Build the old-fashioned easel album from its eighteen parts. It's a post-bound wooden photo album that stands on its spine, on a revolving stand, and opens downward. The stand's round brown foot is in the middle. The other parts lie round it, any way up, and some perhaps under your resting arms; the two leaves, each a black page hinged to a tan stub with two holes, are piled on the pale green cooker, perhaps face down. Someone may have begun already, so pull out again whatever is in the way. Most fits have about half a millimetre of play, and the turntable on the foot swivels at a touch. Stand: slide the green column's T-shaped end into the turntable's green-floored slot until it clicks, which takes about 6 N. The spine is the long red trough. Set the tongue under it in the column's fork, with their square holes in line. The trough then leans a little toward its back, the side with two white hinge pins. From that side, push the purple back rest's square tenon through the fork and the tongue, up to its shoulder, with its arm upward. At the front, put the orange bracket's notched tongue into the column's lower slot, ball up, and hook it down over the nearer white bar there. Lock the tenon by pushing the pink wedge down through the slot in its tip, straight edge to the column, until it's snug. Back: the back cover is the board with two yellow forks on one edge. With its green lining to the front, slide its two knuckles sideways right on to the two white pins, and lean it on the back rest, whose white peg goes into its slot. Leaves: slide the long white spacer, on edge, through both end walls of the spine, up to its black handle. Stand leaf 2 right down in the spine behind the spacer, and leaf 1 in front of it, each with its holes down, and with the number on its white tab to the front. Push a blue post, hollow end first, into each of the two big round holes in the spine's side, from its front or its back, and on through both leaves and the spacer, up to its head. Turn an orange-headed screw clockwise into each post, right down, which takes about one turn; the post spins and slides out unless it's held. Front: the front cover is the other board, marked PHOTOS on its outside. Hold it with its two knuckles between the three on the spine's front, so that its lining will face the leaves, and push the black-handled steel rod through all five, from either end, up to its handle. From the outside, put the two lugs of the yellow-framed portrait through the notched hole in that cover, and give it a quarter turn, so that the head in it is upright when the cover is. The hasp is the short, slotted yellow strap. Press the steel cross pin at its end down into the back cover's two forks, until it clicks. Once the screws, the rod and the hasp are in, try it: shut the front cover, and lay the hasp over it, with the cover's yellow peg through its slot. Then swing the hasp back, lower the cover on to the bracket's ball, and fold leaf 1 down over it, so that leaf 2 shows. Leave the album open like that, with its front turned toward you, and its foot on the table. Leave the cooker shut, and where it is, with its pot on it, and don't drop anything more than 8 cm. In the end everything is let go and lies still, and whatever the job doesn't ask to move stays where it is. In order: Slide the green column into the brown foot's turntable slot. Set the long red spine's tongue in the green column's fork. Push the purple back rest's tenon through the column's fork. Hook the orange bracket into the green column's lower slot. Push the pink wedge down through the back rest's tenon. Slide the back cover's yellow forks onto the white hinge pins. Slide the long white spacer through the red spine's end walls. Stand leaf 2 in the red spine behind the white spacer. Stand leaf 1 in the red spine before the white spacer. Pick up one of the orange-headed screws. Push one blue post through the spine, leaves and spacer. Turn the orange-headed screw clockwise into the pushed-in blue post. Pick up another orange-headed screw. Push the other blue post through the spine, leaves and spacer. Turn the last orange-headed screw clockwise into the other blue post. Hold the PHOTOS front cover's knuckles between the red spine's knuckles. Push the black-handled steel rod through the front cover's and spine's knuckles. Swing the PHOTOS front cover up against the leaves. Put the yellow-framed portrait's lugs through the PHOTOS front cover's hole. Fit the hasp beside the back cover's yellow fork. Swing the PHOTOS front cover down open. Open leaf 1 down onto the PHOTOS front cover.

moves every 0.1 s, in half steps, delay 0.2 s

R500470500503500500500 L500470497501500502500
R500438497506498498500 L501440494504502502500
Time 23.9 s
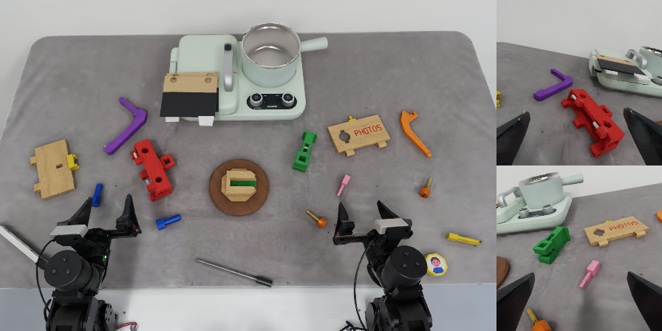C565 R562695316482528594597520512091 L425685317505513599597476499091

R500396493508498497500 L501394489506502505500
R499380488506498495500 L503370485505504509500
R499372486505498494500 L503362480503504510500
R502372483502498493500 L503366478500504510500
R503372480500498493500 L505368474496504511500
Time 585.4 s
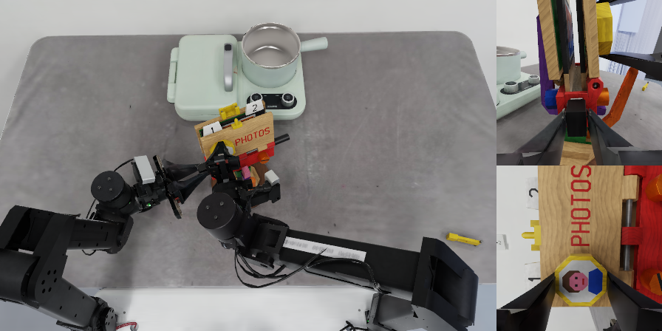C565 R487661333485522596510597479048 L476681331590498543542483411018

hold
hold
hold
R500502500500500500521
R500500500500500500521
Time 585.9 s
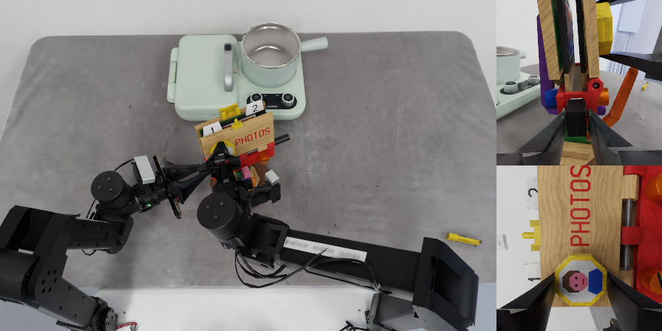C565 R487661333485523596509597478048 L476681331590498543542483411018

R502500499500500500513
hold
hold
R503498500
R503496500
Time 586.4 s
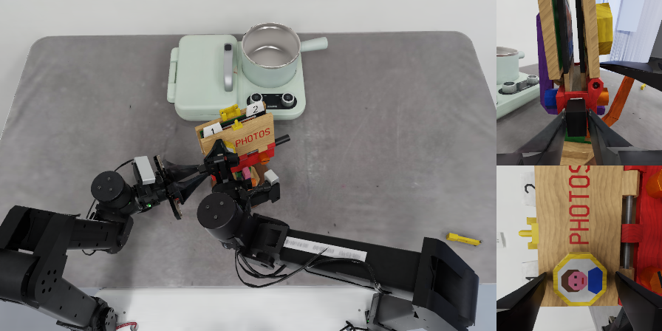C565 R486661333483524596510597478067 L476681331591498542541484410018

R503498500
hold
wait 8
L500500500500500500521
L500500500500500500521
L498500504500498500516
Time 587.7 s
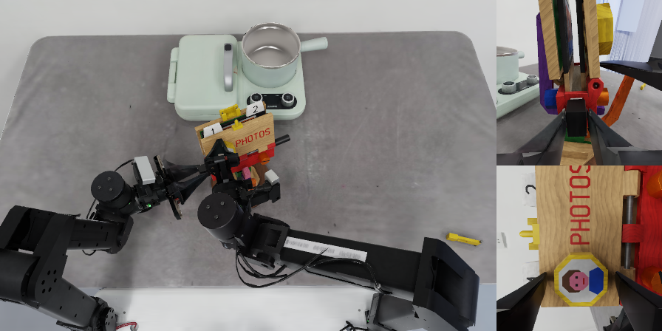C565 R486661333484523596509597478067 L477681329592498540539483409029

L492498516503490500500
L492498516503490500500
L491496517503490500500
L491496517503490500500
L491496517503490500500
L491496517503490500500
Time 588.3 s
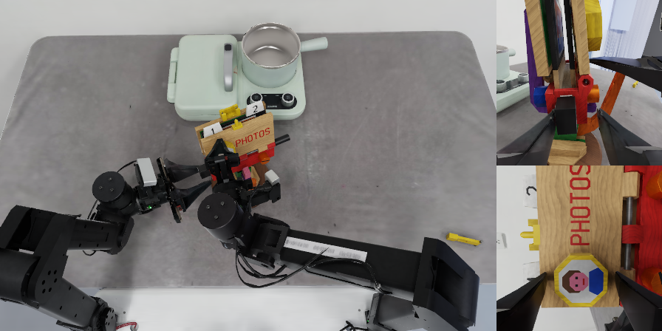C565 R486661333484523596509597478067 L478682328593498538537482409038

L491494517503490500500
L492496516503492500500
L492496516503492500500
L492496516502492499500
L493496513502492499500
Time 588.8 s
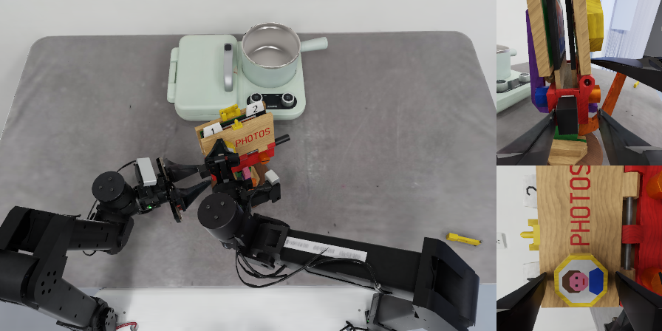C565 R486661333484523596509597478067 L478682329592499538538483409038

L493496513503492500500
L493494513503492500500
L493496513503492500500
L494498515502492499500
L494498515502492499500
L493496513503492500500
